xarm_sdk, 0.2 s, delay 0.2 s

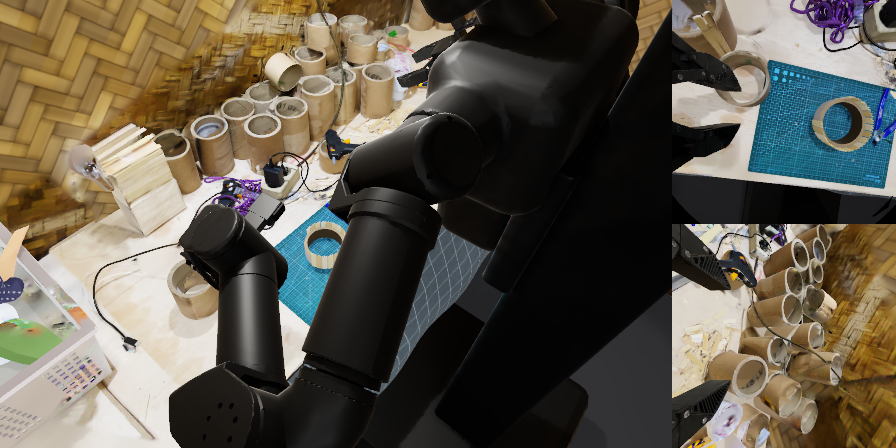R 373 -326 205, 77 23 -60, 29 -96 0, 108. L 237 301 83, 4 -25 -97, -99 -15 0, 46. Camera -167 540 865, 41 -47 -79, -75 -66 0
right.set_servo_cartesian([372.8, -325.9, 205.2, -179.7, -53.4, 16.4])
right.set_gripper_position(850)
left.set_servo_cartesian([237.3, 300.8, 82.6, 179.9, -14.7, -81.6])
left.set_gripper_position(361)

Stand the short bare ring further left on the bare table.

left.set_servo_cartesian([243.6, 291.5, 63.4, 180.1, -14.6, -81.6])
left.set_gripper_position(360)
